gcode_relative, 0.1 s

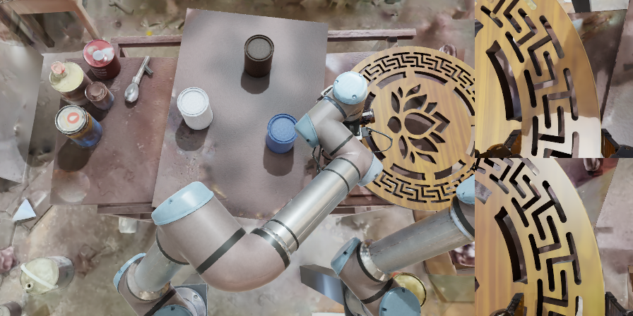R 534 -716 208, 0 34 -94, 0 -94 -34, 88. L 536 -251 180, -1 -32 -95, -1 95 -32, 88. Camera 214 160 1171, 24 -6 -97, -7 -100 4

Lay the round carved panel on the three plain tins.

T1 G91 G1 X2.5 Y9.5 Z6.9
T2 G91 G1 X2.6 Y9.5 Z6.9 A0.0 B0.0 C0.0 S87.2
